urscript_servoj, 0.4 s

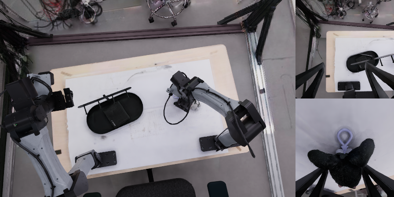R joints 31 98 57 -54 2 -20, 225 -178 26, -6 -7 -100, 78 -63 0, 78. L joints 13 77 98 -84 7 10, 273 352 308, 46 -1 -89, 1 -100 2, 98. Camera 74 40 1040, 19 -3 -98, -15 -99 0
servoj([0.5442, 1.7165, 0.9940, -0.9366, 0.0264, -0.3475]) # right
rq_move(53) # right
servoj([0.2236, 1.3367, 1.7070, -1.4703, 0.1197, 0.1831]) # left
rq_move(0) # left

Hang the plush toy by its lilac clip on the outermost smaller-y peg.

rq_move(98) # right
